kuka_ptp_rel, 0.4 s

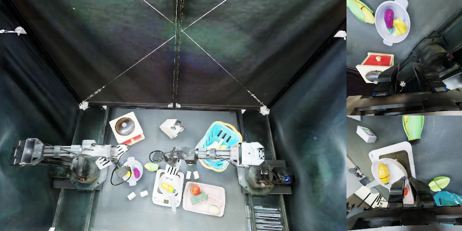R joints -6 23 -4 14 68 9, -7 -4 86, -22 6 -97, 92 -32 -23, 4. L joints 6 -31 41 6 84 54, 50 304 166, 10 11 -99, -64 77 3, 36. Camera -213 14 1235, 43 -1 -90, 2 -100 2

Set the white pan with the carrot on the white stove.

R: PTP_REL {A1 -0.03, A2 0.65, A3 0.74, A4 0.14, A5 -1.32, A6 -0.41}
R: GRIP(0.0)
L: GRIP(35.8)
